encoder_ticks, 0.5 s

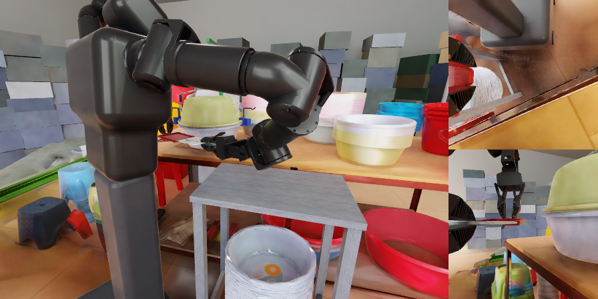R joints -67 -72 101 -118 -132 31 32, 273 -48 142, 0 100 -6, 0 -6 -100, 4. L joints 7 147 -1 -145 -105 -16 26, 272 236 146, 0 -21 -98, 100 0 0, 24. Camera -275 -706 360, 68 68 -28, 71 -71 0
1287,1226,3201,703,547,2406,2415,4,2129,3717,2042,396,850,1866,2341,24

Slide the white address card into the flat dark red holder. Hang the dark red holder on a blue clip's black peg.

1305,1262,3206,701,545,2367,2409,0,2129,3716,2042,396,850,1864,2341,0
